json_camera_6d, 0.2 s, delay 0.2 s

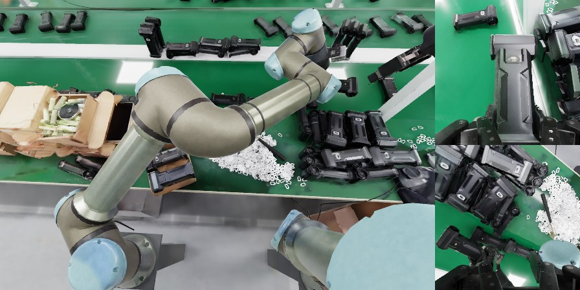R 416 -179 520, -23 21 95, -88 38 -30, 46. L 425 -240 810, 56 37 74, -20 93 -31, 50. Camera 766, -3 -43 -90
{"right": {"position": [0.416, -0.179, 0.520], "rotation": [0.419, 0.902, -0.099, -0.879, 0.376, -0.295], "gripper": 0.046}, "left": {"position": [0.425, -0.240, 0.810], "rotation": [0.802, -0.025, -0.597, -0.200, 0.930, -0.308], "gripper": 0.050}}

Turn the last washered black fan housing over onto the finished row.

{"right": {"position": [0.439, -0.181, 0.503], "rotation": [0.424, 0.896, -0.131, -0.881, 0.374, -0.291], "gripper": 0.046}, "left": {"position": [0.492, -0.215, 0.879], "rotation": [0.859, -0.172, -0.482, -0.058, 0.903, -0.425], "gripper": 0.011}}
